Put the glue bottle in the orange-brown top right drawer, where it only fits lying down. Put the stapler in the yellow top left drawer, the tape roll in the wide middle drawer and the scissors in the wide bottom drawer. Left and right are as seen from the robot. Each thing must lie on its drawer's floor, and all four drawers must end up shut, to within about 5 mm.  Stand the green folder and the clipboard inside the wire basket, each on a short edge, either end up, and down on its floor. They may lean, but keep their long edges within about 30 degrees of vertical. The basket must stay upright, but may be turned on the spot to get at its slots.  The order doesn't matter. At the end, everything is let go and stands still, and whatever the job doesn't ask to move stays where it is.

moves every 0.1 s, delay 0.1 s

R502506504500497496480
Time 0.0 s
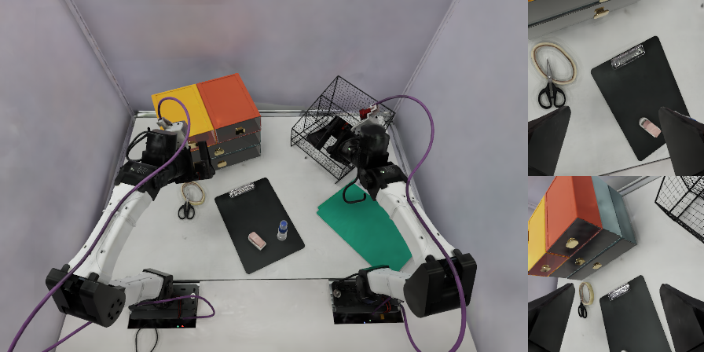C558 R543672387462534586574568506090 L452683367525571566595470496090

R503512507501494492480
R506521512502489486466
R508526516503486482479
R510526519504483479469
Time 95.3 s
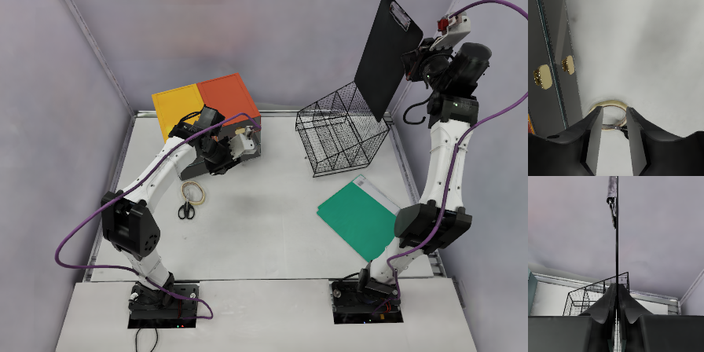C558 R595621419479501598598502521002 L469697380537589528532516406023

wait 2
R500507495
R501514490500500498499
R499519500496500497499
R497516512493500496499
R498509522495500496499
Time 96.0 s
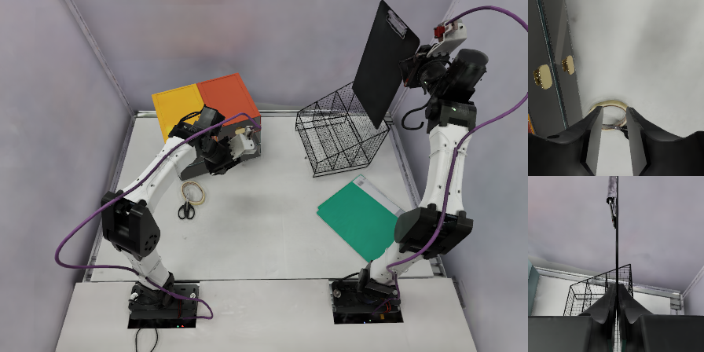C558 R594625417479504598598502521002 L469697380537589528532516406023

R499513528495500498499
R499524528493501499499
R500530527492501501499
R503530520495502501499
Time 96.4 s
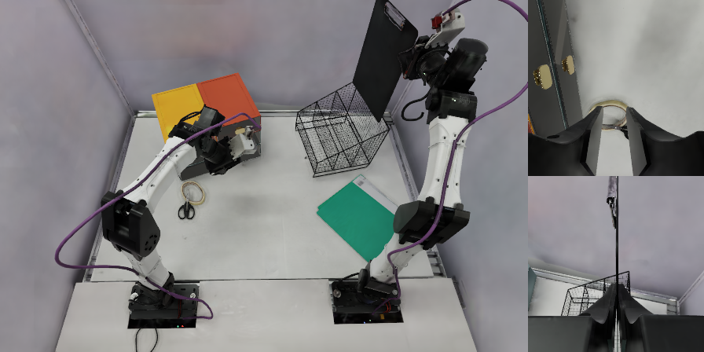C558 R593622421477504597597500523002 L469697380537589528532516406023

R505528511498502501499
R507529505500502502499
R508528499503502502499
R508516493507502502499
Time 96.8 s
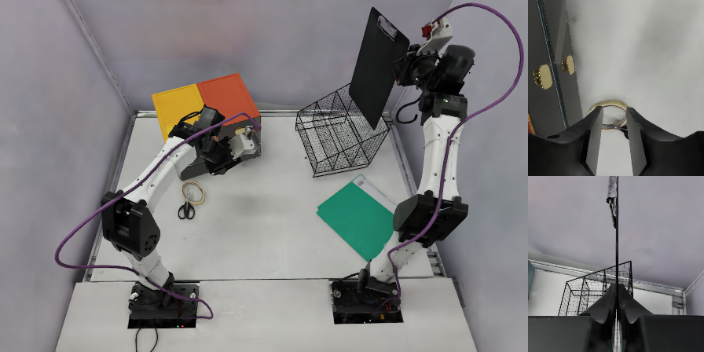C558 R593634425477511597597503523002 L469697380537589528532516406023

R508504489511502501499
R510498487513502501499
R510500487513501502499
R509512492511500502499
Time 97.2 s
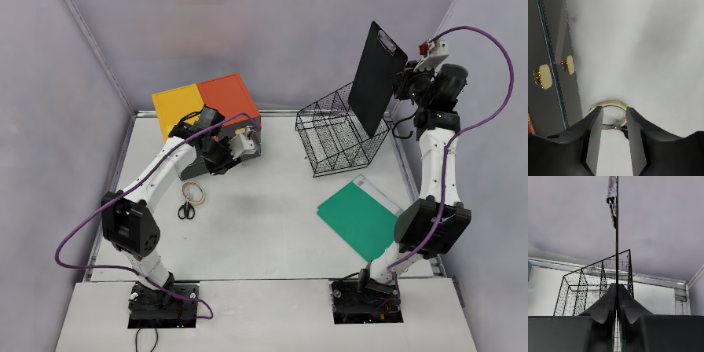C558 R595641422479509597598505521002 L469697380537589528532516406023

R508523497508499503499
R508534502506499503499
R508540504504499503499
R507533503504500503499
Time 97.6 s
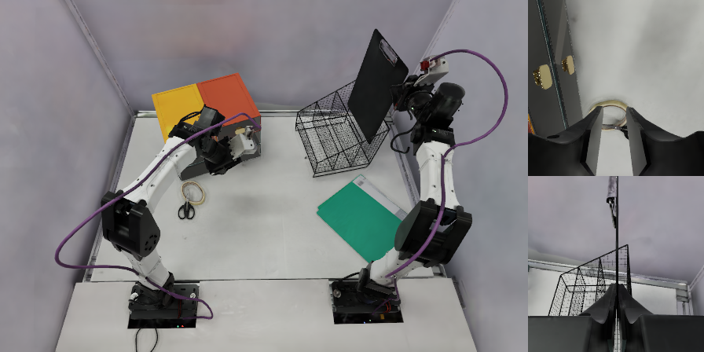C558 R597650419479503598598506521002 L469697380537589528532516406023

R508531503504500502499
R509533503505500502499
R509534504504500502499
R509538504502500503499
